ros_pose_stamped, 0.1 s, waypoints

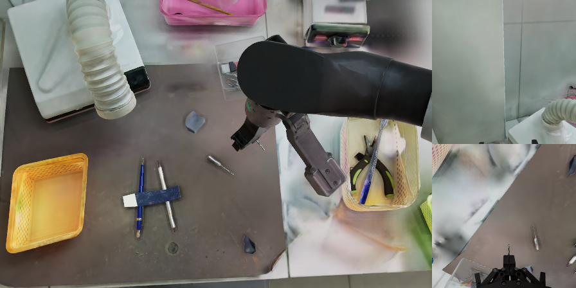R 377 -129 84, 0 0 -100, -61 80 0, 1. L 464 340 239, 93 -24 -29, -25 -97 0, 71. Camera 156 -12 856, 26 -7 -96, -5 -100 6
right_pose: {position: {x: 0.3771, y: -0.1291, z: 0.0835}, orientation: {x: -0.319, y: 0.948, z: -0.001, w: 0.001}}
right_gripper: {position: 0.0010}
left_pose: {position: {x: 0.4644, y: 0.3397, z: 0.2393}, orientation: {x: 0.797, y: -0.101, z: 0.591, w: 0.075}}
left_gripper: {position: 0.0706}

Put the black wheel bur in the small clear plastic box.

right_pose: {position: {x: 0.4276, y: -0.1216, z: 0.0835}, orientation: {x: -0.331, y: 0.943, z: 0.003, w: 0.004}}
right_gripper: {position: 0.0000}
